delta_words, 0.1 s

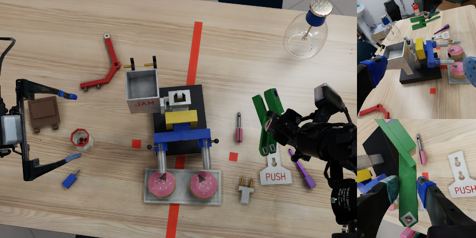R 183 760 240, -41 81 42, 77 56 -31, 21. L -173 661 213, 98 14 13, 9 30 -95, 91. Camera 895, 0 95 32, 100 0 0

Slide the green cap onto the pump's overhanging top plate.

R left 30 up 17 near 10 tipnear 2 cw 1 tipleft 9 close 14 L right 0 open 1
